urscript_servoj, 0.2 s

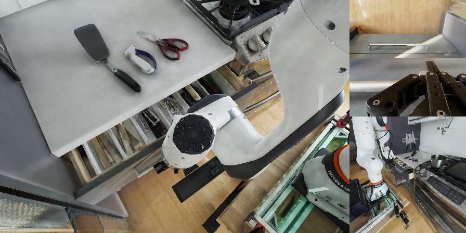R joints 14 15 24 -144 -47 162 89, 356 319 -97, 19 0 -98, 15 99 3, 0. Camera 209 442 591, 33 -31 -89, -68 -73 0
servoj([0.2514, 0.2587, 0.4177, -2.5181, -0.8209, 2.8284, 1.5617])
rq_move(255)

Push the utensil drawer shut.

servoj([0.2785, 0.3149, 0.3355, -2.4094, -0.9343, 2.7793, 1.6026])
rq_move(254)
